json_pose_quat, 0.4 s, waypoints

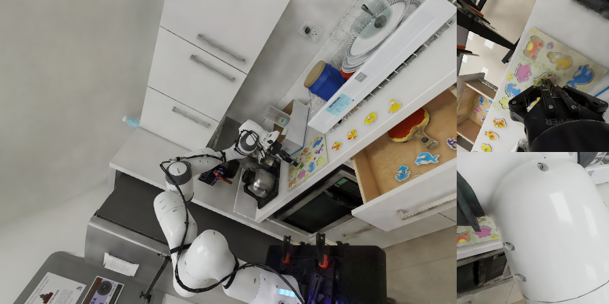R 604 130 37, -23 0 -97, 71 68 -17, 12. Camera -26 -774 567, 49 86 -16, 31 -34 -89
{"arm": {"position": [0.604, 0.130, 0.037], "rotation": [0.107, -0.394, -0.911, 0.046], "gripper": 0.012}}

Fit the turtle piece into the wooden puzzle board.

{"arm": {"position": [0.604, 0.125, 0.037], "rotation": [0.107, -0.395, -0.911, 0.051], "gripper": 0.000}}
